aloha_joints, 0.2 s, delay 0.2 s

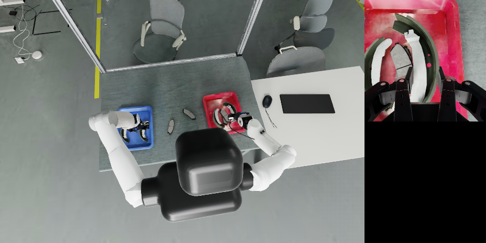R joints -19 -43 43 -92 33 27 40, 435 -334 90, 56 2 -83, 6 -100 1, 39. L joints -90 24 -150 -78 -118 -16 21, 395 294 77, 0 -1 -100, 6 -100 1, 58. Camera -34 47 1260, 36 -2 -93, -11 -99 -2
[-1.573, 0.415, -2.622, -1.365, -2.052, -0.272, 0.371, 0.66, -0.339, -0.749, 0.744, -1.598, 0.584, 0.464, 0.702, 0.45]

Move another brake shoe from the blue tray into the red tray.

[-1.522, 0.429, -2.580, -1.322, -2.119, -0.283, 0.400, 0.67, -0.335, -0.753, 0.727, -1.567, 0.563, 0.469, 0.706, 0.00]
